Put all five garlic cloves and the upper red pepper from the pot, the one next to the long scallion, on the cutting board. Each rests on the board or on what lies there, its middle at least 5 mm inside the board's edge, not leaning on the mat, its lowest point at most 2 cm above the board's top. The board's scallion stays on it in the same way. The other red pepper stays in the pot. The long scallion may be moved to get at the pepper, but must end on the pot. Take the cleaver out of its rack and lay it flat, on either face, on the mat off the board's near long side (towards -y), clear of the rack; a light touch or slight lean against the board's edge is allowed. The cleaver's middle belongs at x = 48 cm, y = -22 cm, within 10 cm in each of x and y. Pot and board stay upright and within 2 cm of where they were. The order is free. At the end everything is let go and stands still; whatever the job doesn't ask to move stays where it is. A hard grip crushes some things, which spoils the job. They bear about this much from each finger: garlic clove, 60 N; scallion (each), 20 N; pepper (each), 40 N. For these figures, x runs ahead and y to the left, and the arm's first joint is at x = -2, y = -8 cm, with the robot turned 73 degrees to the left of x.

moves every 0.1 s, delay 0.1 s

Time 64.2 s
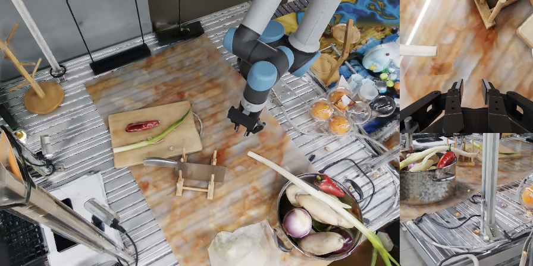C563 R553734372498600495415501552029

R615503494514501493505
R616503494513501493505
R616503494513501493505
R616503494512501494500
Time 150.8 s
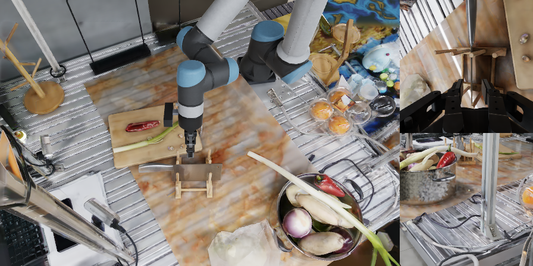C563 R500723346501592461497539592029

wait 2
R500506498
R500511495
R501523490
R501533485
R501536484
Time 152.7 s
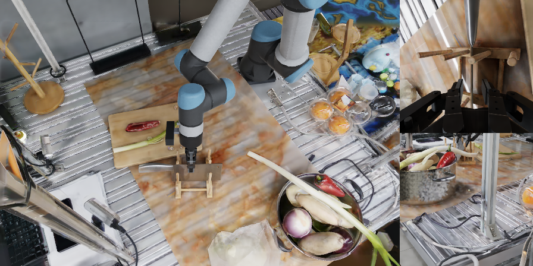C563 R500740339502592461496539592029

hold
R499495499504500500483
R499492499508500500500
R500483497515500501500
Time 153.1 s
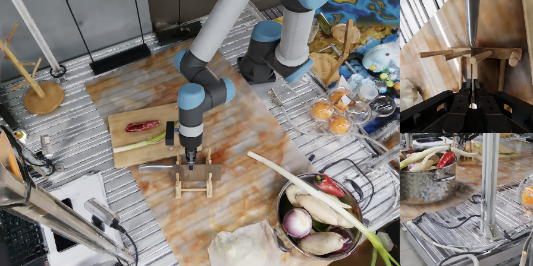C563 R500739339502592462496538592004

R500475496520500502500
R500459495519500502496
R500444495516500502496
R500433496512499502496
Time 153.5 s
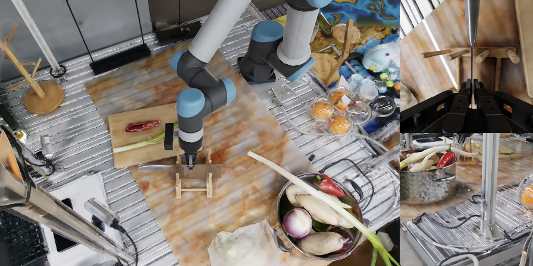C563 R500735339502597475497525597004

R500425496510499502496
R500432497507499501496
R501441498505500501496
R501458498503500501496
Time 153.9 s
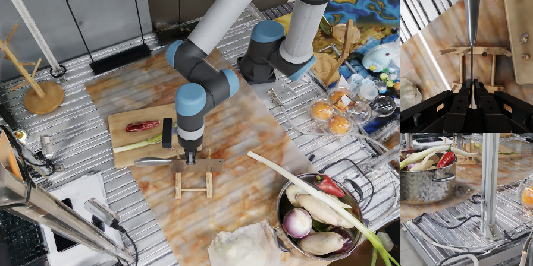C563 R500720338502599484496516599004

R501472499
R500482499
R500489499
R500492499
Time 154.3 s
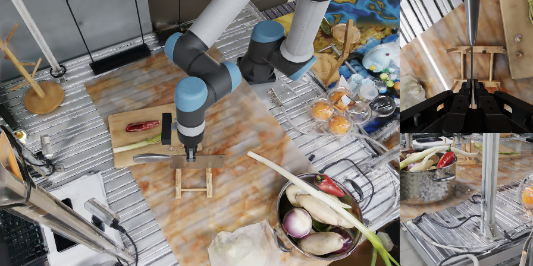C563 R500714338501599486496514599004

R500493499
R500494499
R500496499
R500497500
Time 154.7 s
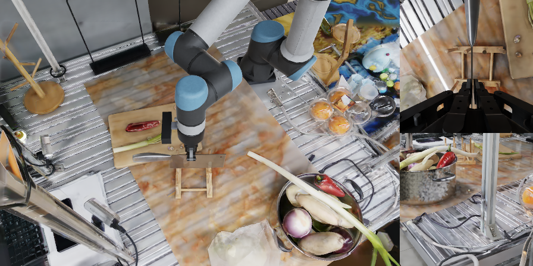C563 R500712337501599486496514599004

R500499500
hold
hold
hold
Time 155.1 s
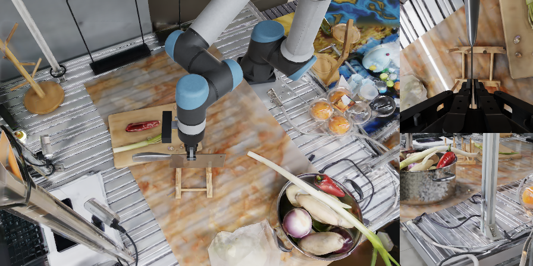C563 R500711337501599486496514599004

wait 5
R498496504501500500496
R496491508503499500496
R488486524507498500496
R479482538511497501496
R468482559517495502496
R460484575522494503496
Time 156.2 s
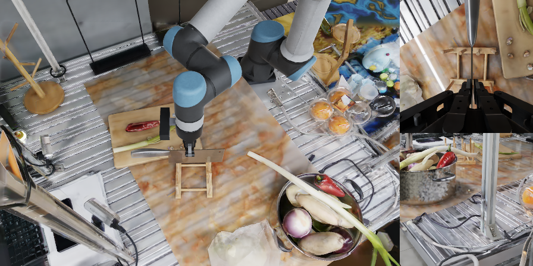C563 R498709342501600491494509599004

R454493586527493504496
R450501593530492504496
R449512596531492505496
R449520597532492505496
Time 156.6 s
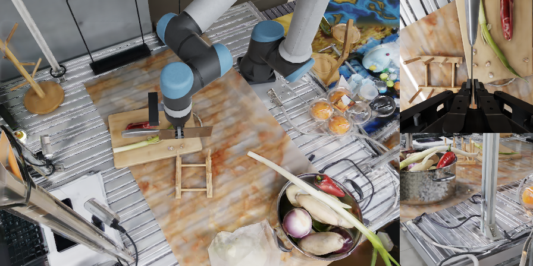C563 R489708361498599512489488599004

R449526597530492505496
R450530597528493505496
R449532597526493505496
R449532597524493505496
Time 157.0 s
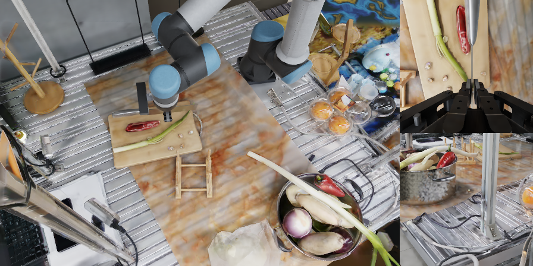C563 R477713384493593536483464592004

R449532597522494505496
R449531597521494505496
R450535595522494505496
R451540594522494505496
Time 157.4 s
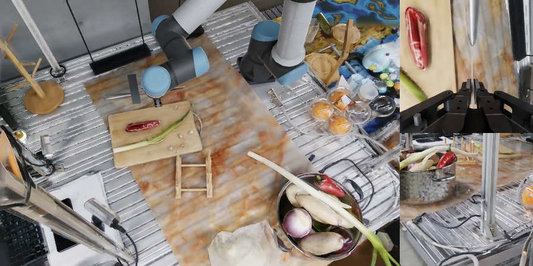C563 R465720407486584552481446582004

R456550586525495506496
R460559578526495507496
R470562560526496507496
R479562544524497507496
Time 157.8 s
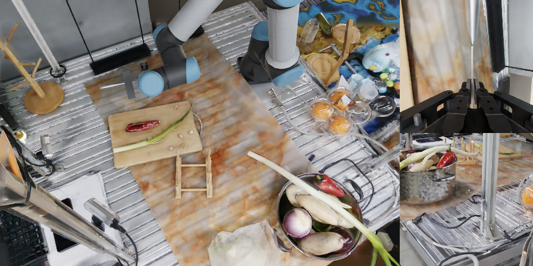C563 R454732428480572566480431569004

R489554527520498506496
R495545516516499505496
R499535508512500503496
R501527503509500502496
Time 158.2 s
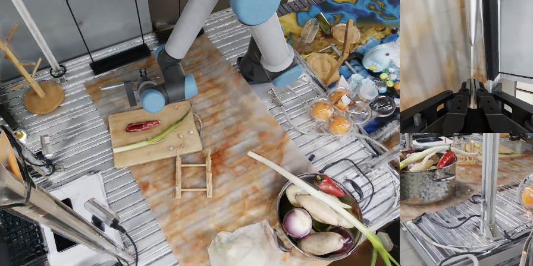C563 R450746437475557578483418555004

R501520501501500500514
R501515499495500498508
R500512498489500496516
R501511498486500495516
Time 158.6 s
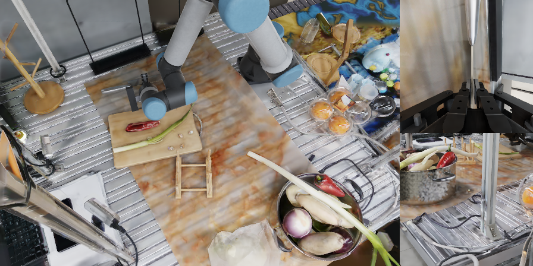C563 R450750437475556579483417553008

R501510499484500494514
R501509499483500494513
R501508499483500494508
R501507499482500494506
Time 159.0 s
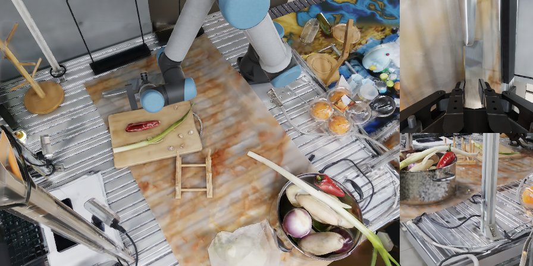C563 R450753436478568570479427565025

R501505499487500496500
R501503500491500497500
R500501501495500498500
hold
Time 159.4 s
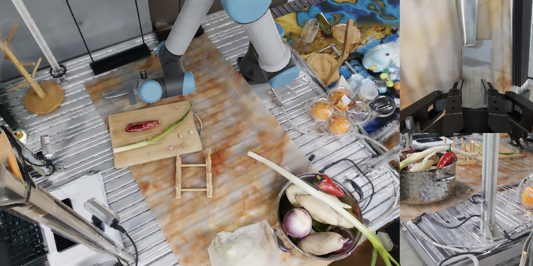C563 R450754435480575562477434572026

hold
hold
hold
hold
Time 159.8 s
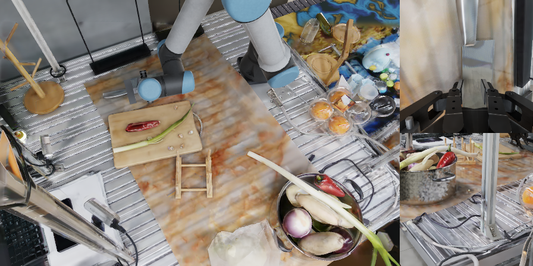C563 R450754436480577561476436573026

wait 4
R503499493
R505498487
R507489482497500499500
R507480477493500498500
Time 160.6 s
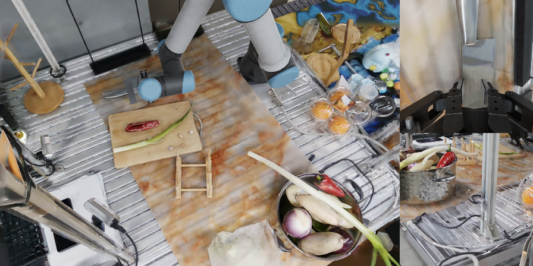C563 R451754435481577561476436573026

R507460475485500496500
R507443474478500493500
R506430477471500491532
R505423480467500489532
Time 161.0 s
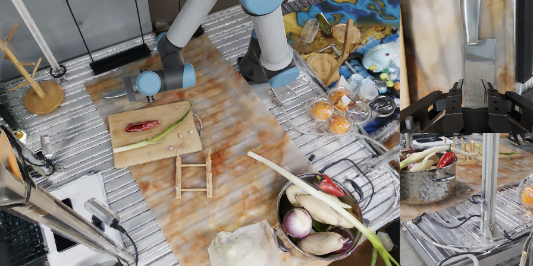C563 R453746430484583553474444579026

R504431486470500490540
R502441490473500492540
R501459494481500495538
R500474496488500497524
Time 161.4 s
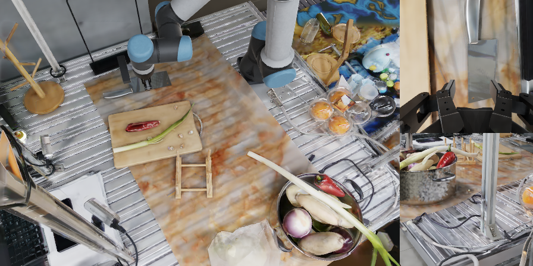C563 R454730426491595531471468590058

R499485498494500498512
R499492499497500499510
R498496499
R498497499
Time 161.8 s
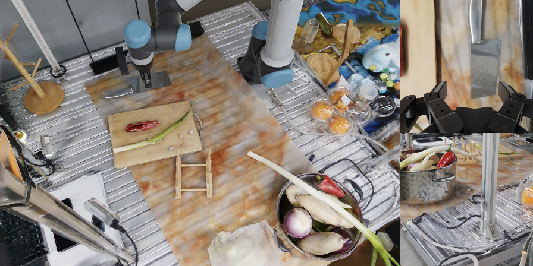C563 R454726426493597524471475592076

R498498499
R498499499
hold
hold
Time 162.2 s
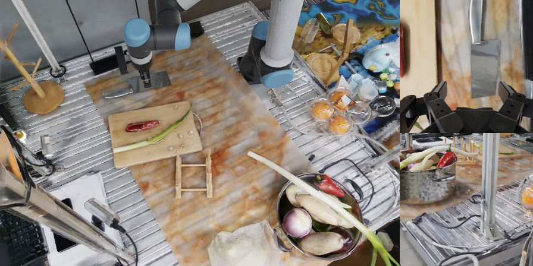C563 R454725425493597523471476593076

hold
hold
hold
hold
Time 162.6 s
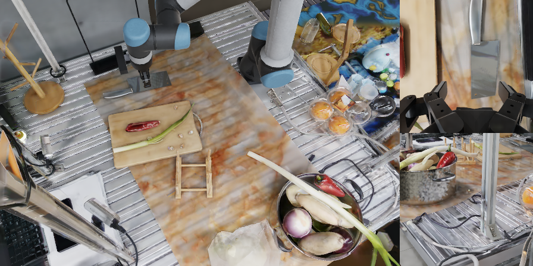C563 R454725425493597523471476593076

hold
hold
hold
hold
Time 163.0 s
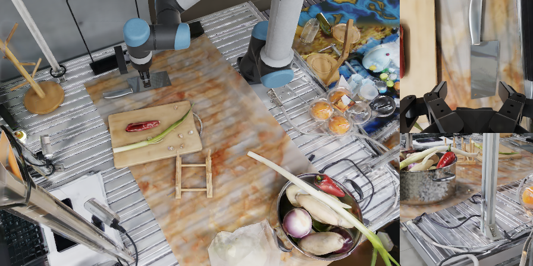C563 R453725425493597523471476593076

hold
hold
hold
hold
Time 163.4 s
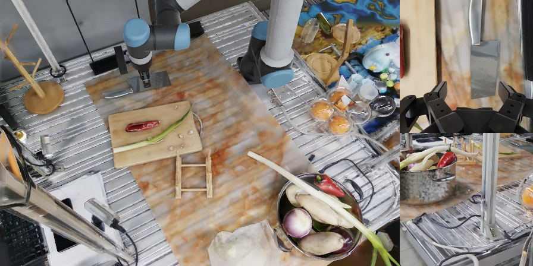C563 R453725425493597523471476592076

done
